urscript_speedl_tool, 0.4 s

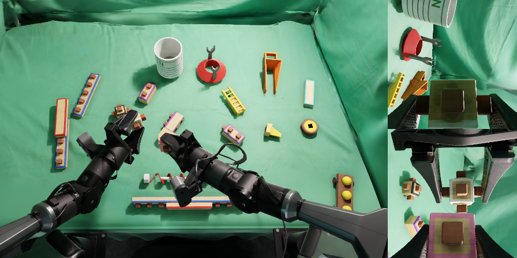R -52 640 228, -76 31 57, -14 -94 31, 31. L -138 660 291, 40 19 90, -14 -96 26, 54. Camera 851, 1 92 38, 100 -1 0

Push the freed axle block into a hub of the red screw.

speedl(in_tool([-0.228, -0.031, -0.044, -0.08, -0.64, 0.98]), a=5) # right
rq_move(255) # right
speedl(in_tool([0.143, -0.170, 0.003, 1.10, 0.34, -0.14]), a=5) # left
rq_move(223) # left
